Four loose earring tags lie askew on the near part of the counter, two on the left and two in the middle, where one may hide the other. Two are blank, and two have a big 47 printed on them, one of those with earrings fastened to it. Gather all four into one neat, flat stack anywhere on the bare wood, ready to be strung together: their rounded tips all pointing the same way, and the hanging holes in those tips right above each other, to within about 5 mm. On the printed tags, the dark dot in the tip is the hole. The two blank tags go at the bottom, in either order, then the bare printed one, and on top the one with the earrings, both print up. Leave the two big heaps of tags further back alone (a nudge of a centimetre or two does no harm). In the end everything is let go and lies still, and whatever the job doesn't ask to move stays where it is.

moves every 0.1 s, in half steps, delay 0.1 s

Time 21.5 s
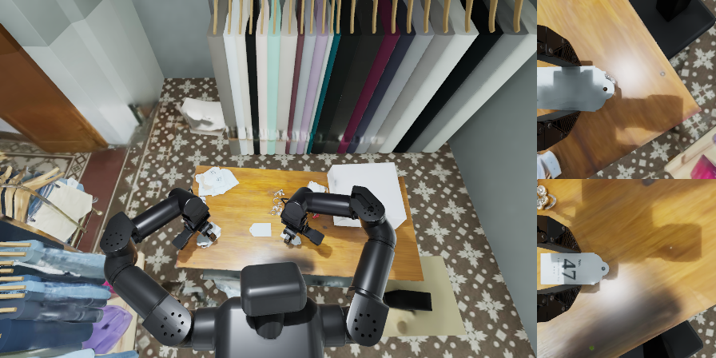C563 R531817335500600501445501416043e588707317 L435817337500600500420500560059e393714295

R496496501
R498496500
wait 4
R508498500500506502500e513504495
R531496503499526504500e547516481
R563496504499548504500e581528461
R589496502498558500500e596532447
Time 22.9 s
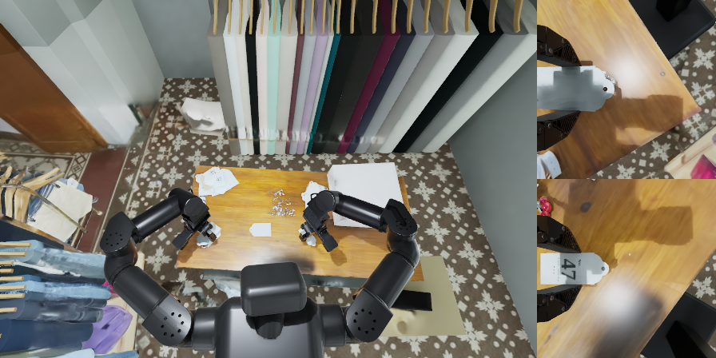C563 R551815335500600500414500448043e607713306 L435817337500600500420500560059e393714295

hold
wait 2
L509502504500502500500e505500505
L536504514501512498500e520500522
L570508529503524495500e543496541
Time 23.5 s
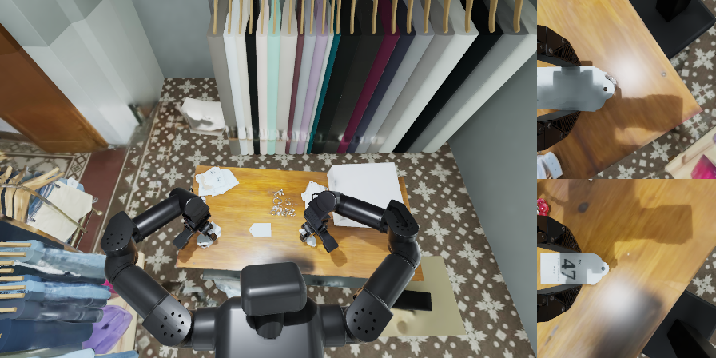C563 R551815335500600500414500449043e608713305 L437818339501600500422500562059e396714298

L605508537503536495500e567494560
L628506540503546495500e590490569
L646504538503552495500e607486572
L652500528503558497500e620482564
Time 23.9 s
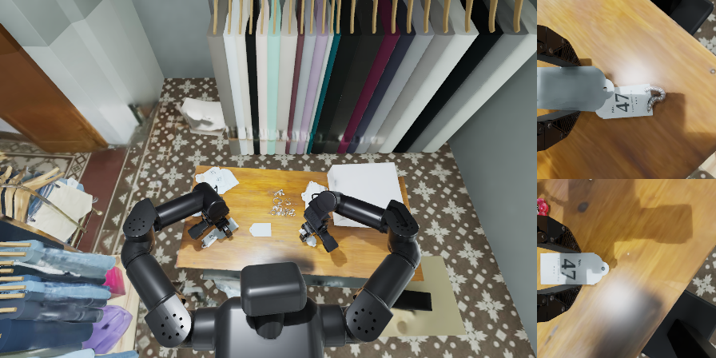C563 R551815335500600500414500449043e608713305 L461819346505600501444502583059e412712309

L652496516502560501500e626478557
L639494505501558504500e627478542
L623492498501554506500e620478530
L599492493502548508500e603480517
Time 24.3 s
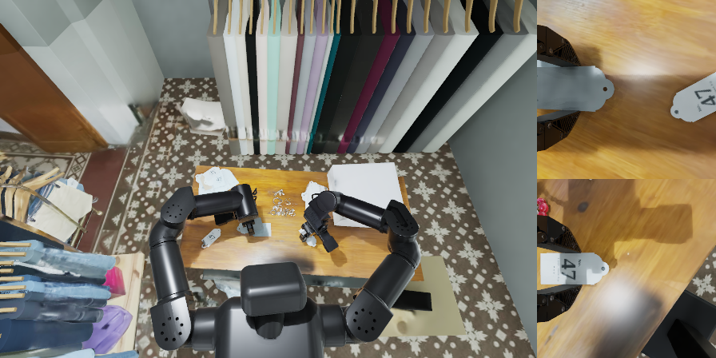C563 R551815335500600500414500449043e608713305 L491818348503600499486501599059e436708318

L574492491502538508500e580484508
L544496494501522506500e550490503
L516498498500508502500e521496501
hold
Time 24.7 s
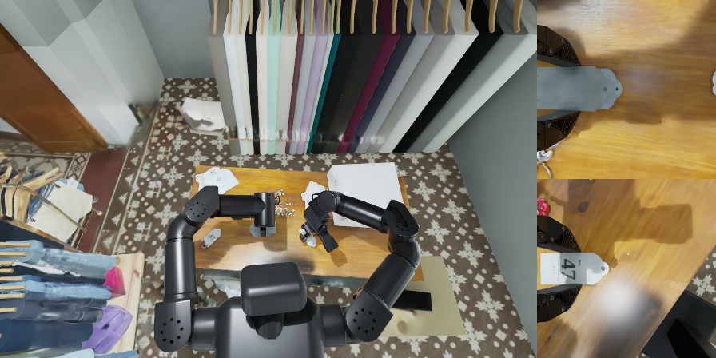C563 R551815335500600500414500449043e608713305 L500818347500600500499500600059e446706320

hold
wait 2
L494508499505500497500
L489516498508498492500
L490522492504498491500
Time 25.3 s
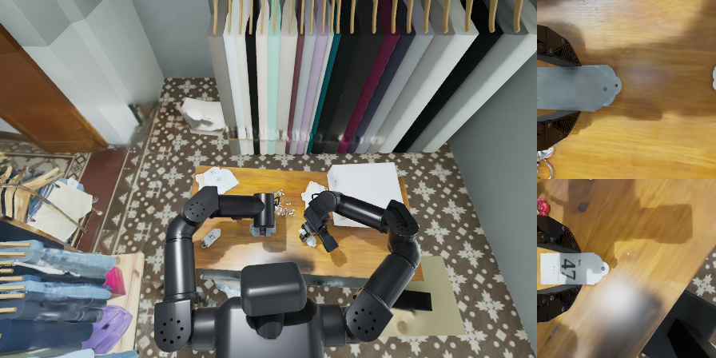C563 R551815335500600500414500449043e608713305 L498819348502600504499496600059e444707320

L492524494501498494500
L497524495
L497524495501500498500e487530497
L497518497e487528497
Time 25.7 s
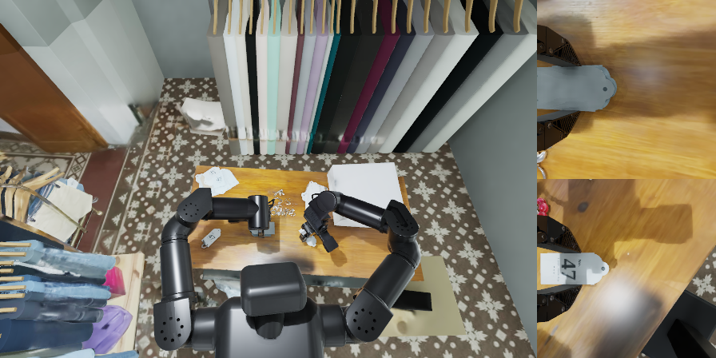C563 R551815335500600500414500449043e608713305 L497823348505600506499494600059e440710319

L500512492
L503506495
L501504498
hold
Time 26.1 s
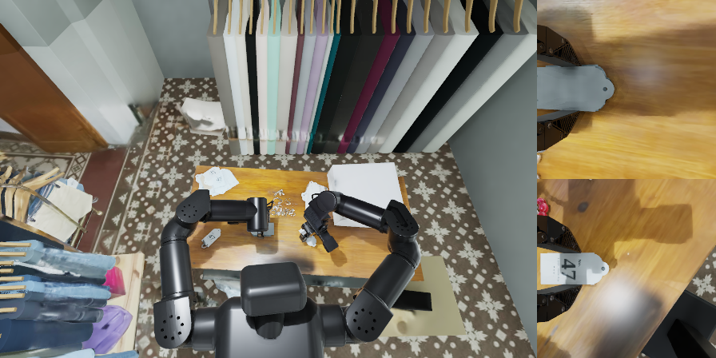C563 R551815335500600500414500449043e608713305 L497824347506600505499495600059e439713319

hold
hold
L502502500498500500514
L502502500500500500513
L502500500500500500510e496510499
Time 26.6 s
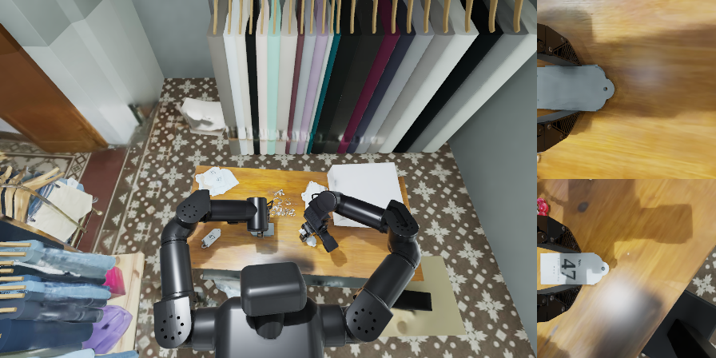C563 R551815335500600500414500449043e608713305 L497825347506600505499495600069e439713319

L501500496
hold
hold
hold
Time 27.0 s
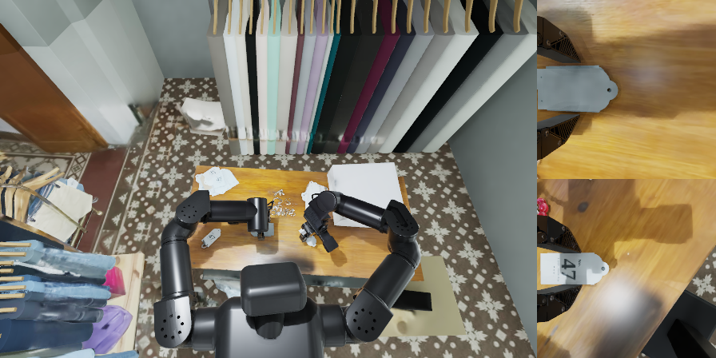C563 R551815335500600500414500449043e608713305 L497825347506600505499495600071e439714319

hold
L500490500
L500480500
L502474500
L501470504
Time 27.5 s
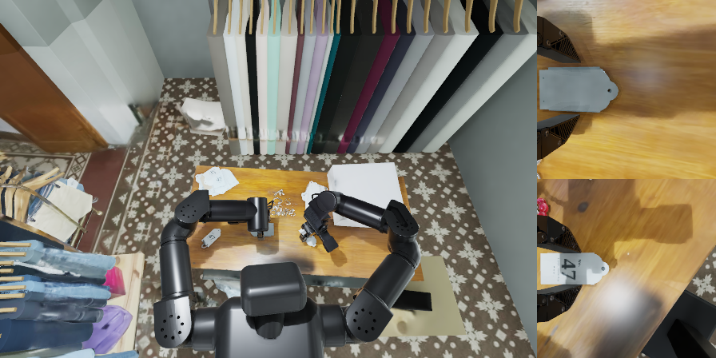C563 R551815335500600500414500449043e608713305 L497822346506600504498496600071e438713319

L501470504502500500494
L501470504502500500494
L501482504502500500495
L501492504
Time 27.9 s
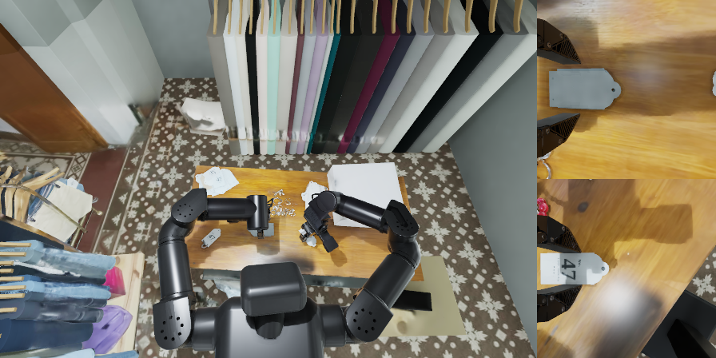C563 R551815335500600500414500449043e608713305 L497817347506600505498495600066e437710319

hold
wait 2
R490500502500512500500 L487498499500496500500
R479500505500524500500 L477500497498492500500
R481502505500522498500 L474502496498490500500
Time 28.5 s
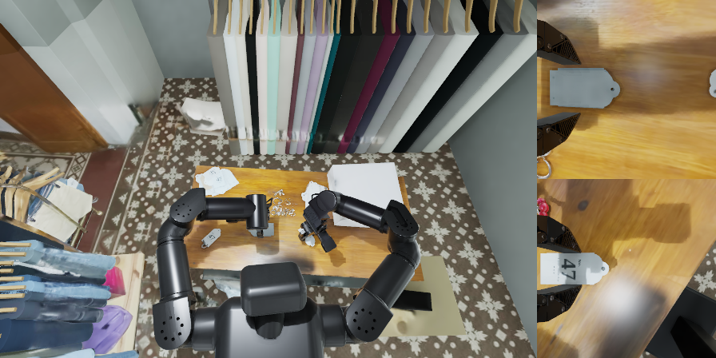C563 R548814336499600500410499457043e608713305 L495817347505600505495495600066e435710319

R482504502500522498500 L474502494498490500500
R478504503500526500500 L473504492498490499500
R480504501500524500500 L476504495498490499500
R480504503500524498500 L474504494498490500500
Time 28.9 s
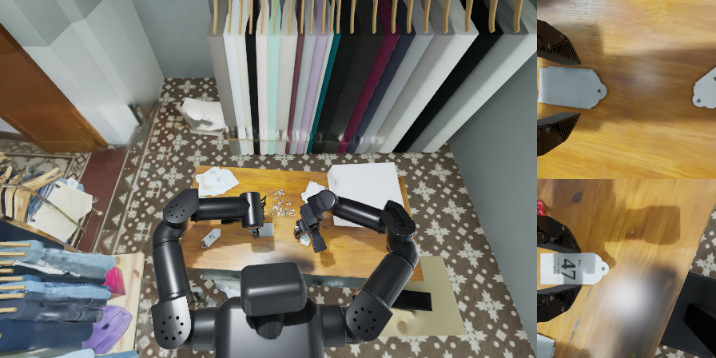C563 R544815337500600500404500473043e607715306 L490817346505600504488496599066e431711318

R478502503500526498500 L474502494498490500500
R478502501500522500500 L476502493498490500500
R478502501500524500500 L474504494498490500500e485490495
R476502504500526500500 L473504492498490500500e483488496
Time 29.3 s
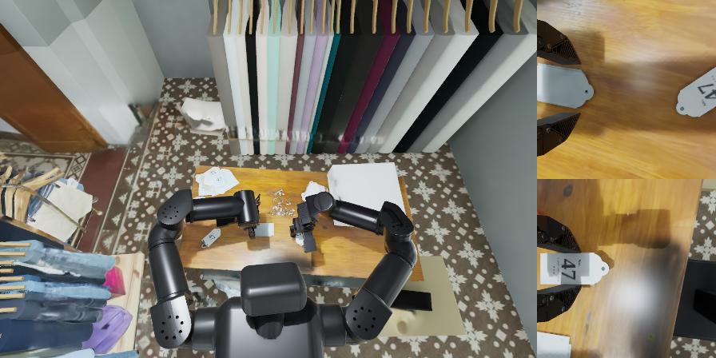C563 R540815338501600501400501492043e606717306 L485818344505600503481498598066e427711317

R476500502498522500500 L469502501500490502500
R478500501498524500500 L471502499500490500500
R476502504500526500500 L470502495498490500500
R478502501500522500500 L474502494498490500500
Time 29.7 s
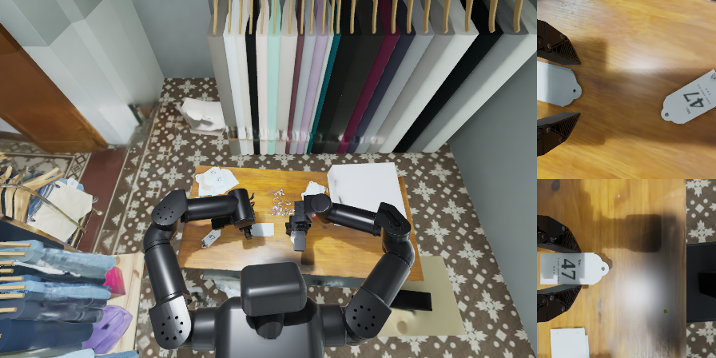C563 R535816339500600500401500513043e605719306 L479817344504600504473498596066e423710315

R476502502500522500500 L476502495498490500500
R476500502500526500500 L472504494498490500500e484488493
R477500499498524500500 L474504494498490500500e485486495
R476502502498524500500 L469500499500490502500
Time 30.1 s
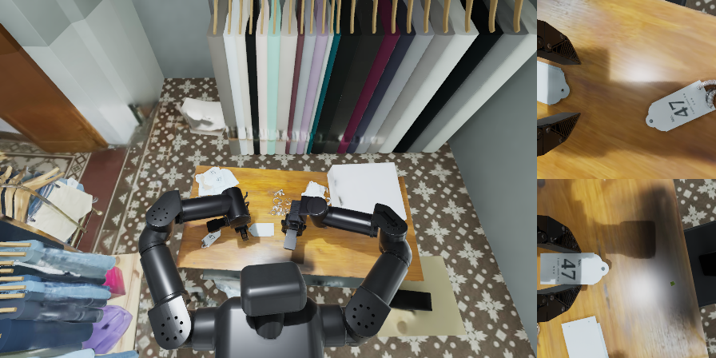C563 R530816340500600500405500531043e603722307 L474818343504600503466499594066e419710314

R474502504500526500500 L470500497500490502500
R475502500500522500500 L472502496498490500500
R477502499498522500500 L472504496498490500500
R476502502498526500500 L472504494498490500500
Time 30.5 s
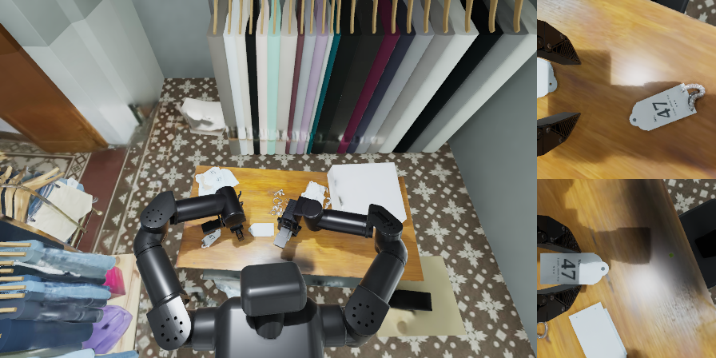C563 R526816341500600500411500546043e600724308 L469818343503600503461499592066e416709313

R476500502500524500500 L474504494498490500500
R475500500500524500500 L474502494498490500500
R473502500498526500500 L472502494500490500500e482490492
R475502500498522500500 L474502494500490500500e484488491
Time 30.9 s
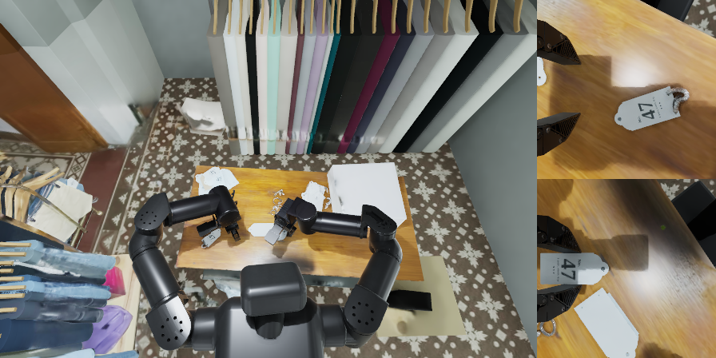C563 R521816342500600500423500563043e596727309 L463818341503600502453500588066e412709310

R476502502500522500500 L469502497499490502500
R476500502500526500500 L470502497499490502500
R475500500498524500500 L473502498500490502500
R475502500498524500500 L470502497500490500500
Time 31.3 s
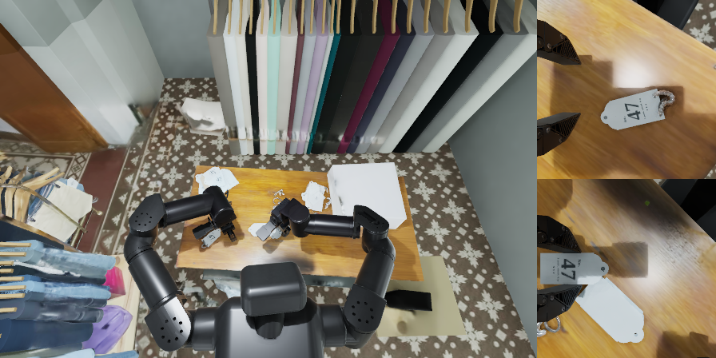C563 R517816343500600501434500575043e592730311 L459818341502600502448499585066e409708309

R474502502498526500500 L470504495498490500500
R476502502498522500500 L472504494498490500500
R476502502500524500500 L472502496499490502500
R476502502500528500500 L468502495499488502500
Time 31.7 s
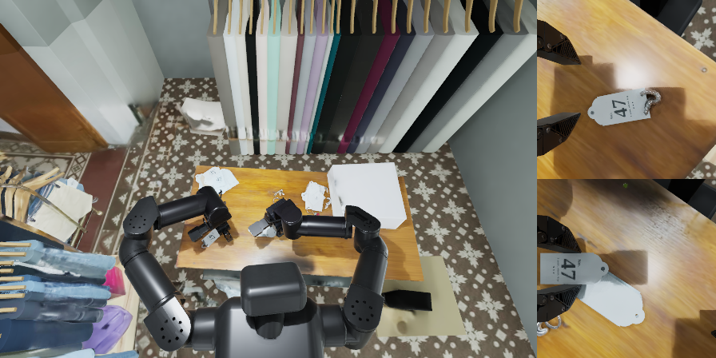C563 R512817344500600501451500587043e585733312 L453818340502600501442500581066e405708306

R476502502498524500500 L470502497500490500500
R478502503498522500500 L472504496500490500500
R480502503500520500500 L476504495498490500500
R480502501500518500500 L478502495498492500500
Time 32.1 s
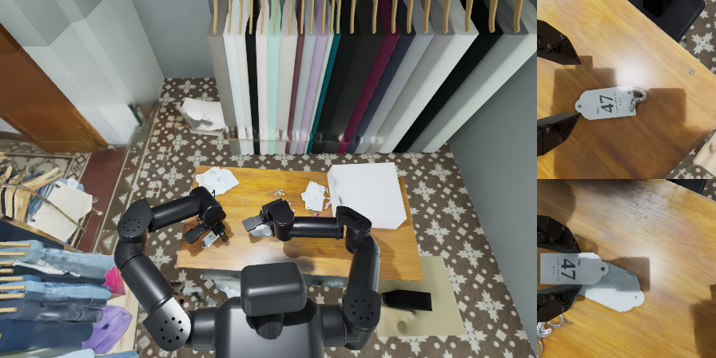C563 R508817345500600500464500593043e580735313 L449819339502600501437500578066e402708304

R482500502498516500500 L479502497500494502500
R484500502498516500500 L481502496500494502500
R486500503500516500500 L485502495498494500500
R486502501500514500500 L485502497498494500500
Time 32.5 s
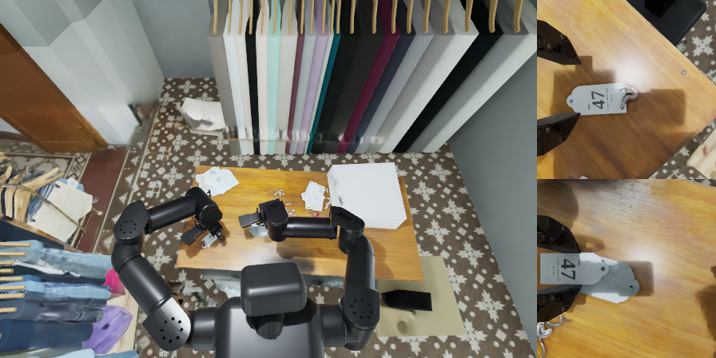C563 R505817346500600500476500597043e574737313 L445819339501600501433500574066e400708302

R488502501500512500500 L485502497500494500500
R488502503500510500500 L485502497
R490500502500510500500 L487502497500496500500
R492500502500508500500 L491502498
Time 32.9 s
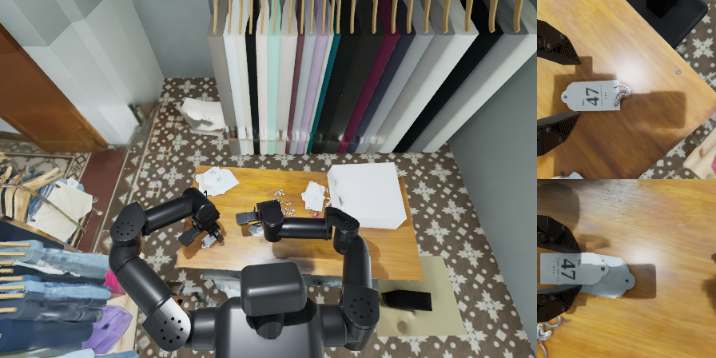C563 R503817346501600500483500599043e571739313 L443819338501600501431500573066e398708301

R492500502500506500500 L491502498499496502500
R492500502500508500500 L489502498
R490500502500510500500 L487502499500496500500
R490502502500510500500 L489502496
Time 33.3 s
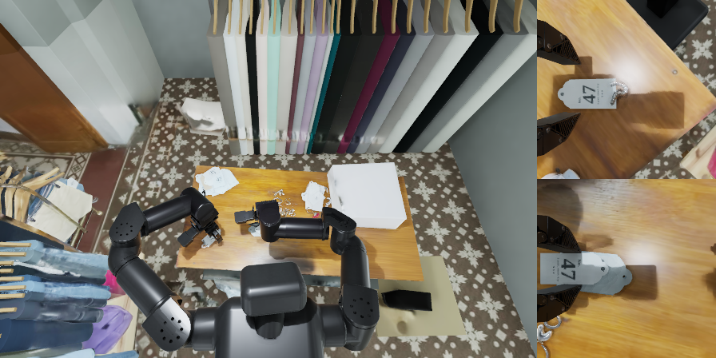C563 R501817346501600500489500599043e568739313 L441819338500600501429500571066e398708301

R490502502500510500500 L489502496500496500500
R490500502500510500500 L489502496498496500500
R490500502500508500500 L489502496498496500500
R490500502500508500500 L487502499500496502500
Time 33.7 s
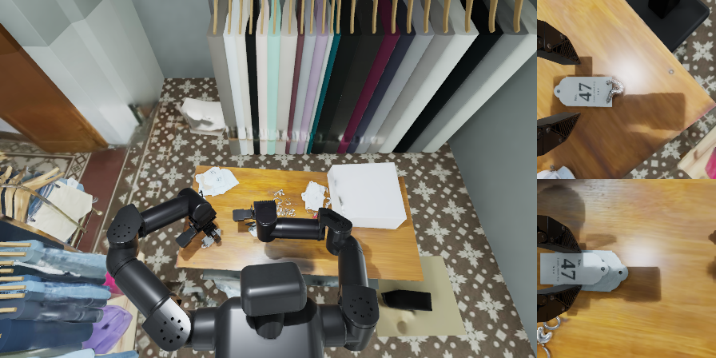C563 R499817346501600500495500600043e565740313 L439819338501600500428500569066e397708300

R494500501500506500500e492514494 L491502498
Re499512494 L496502499
R501506494
hold
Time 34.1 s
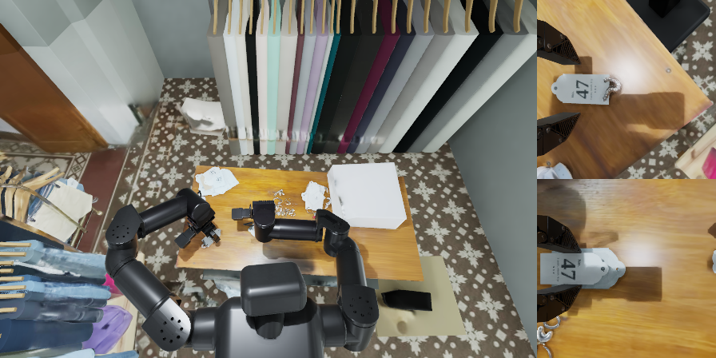C563 R499817347501600500498500600043e563742312 L438819338500600501427499568066e396708299

hold
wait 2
R490502500 L500508500
R482506500 L500516500
R480514501 L499522496498502500500
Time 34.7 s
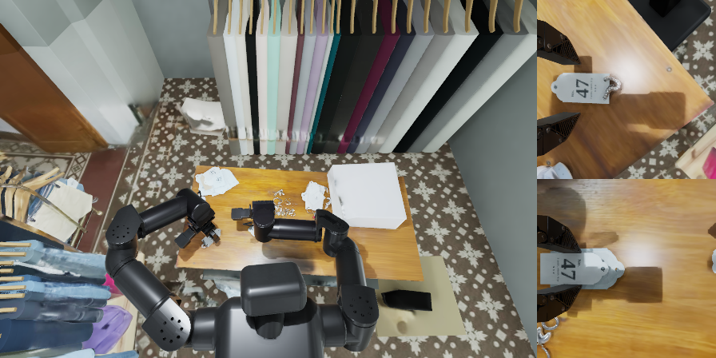C563 R497818347501600500498500600043e562742311 L438820338500600501427499568066e396709299

R485520499500502502500 L501524496
R491524498 L501522496
R495524497 L503522495
R498516499 L503516495
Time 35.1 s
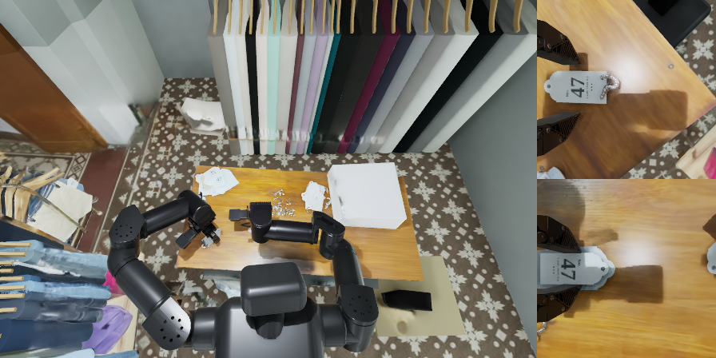C563 R495823347500600500499500600043e560745310 L438824338500600501427499569066e397711300

R500508500 L503510495
R499504502 L501508498
L501506498
L501506498
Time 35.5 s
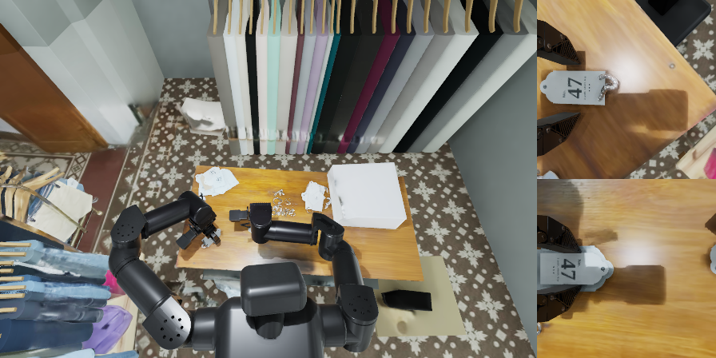C563 R495824347500600500499500600043e559746309 L438825338500600500427499569066e397711300

Re498510492 L501504498
R500500500e498512492 L501504498
R500504492498500500514 L501502498500502500476
R500500500500500500514 L501502498500502500476
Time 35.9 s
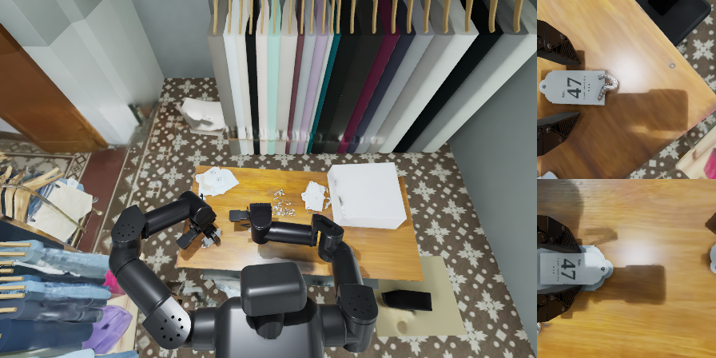C563 R495824346500600500499500600049e559747309 L438826338500600500428499569055e397711300

R501498504502500500510 L503502497500500498482
L500502500500500500493
L498502500500500500495
L498502500500500500495
